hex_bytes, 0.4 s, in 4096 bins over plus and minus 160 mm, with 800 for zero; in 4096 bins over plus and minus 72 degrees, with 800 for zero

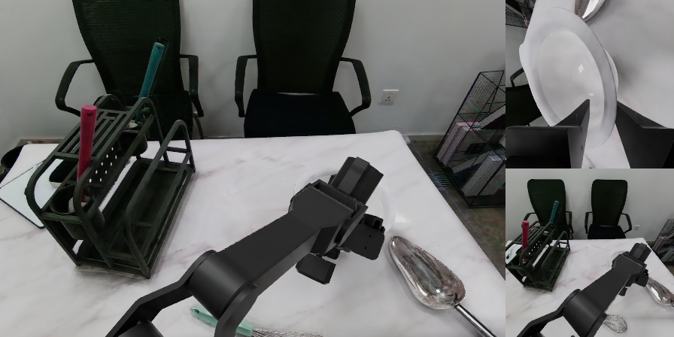R 161 511 350, 27 82 51, -38 58 -72, 26. Camera 642, 1 70 71, 100 -1 0

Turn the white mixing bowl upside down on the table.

80485480E800800800B39
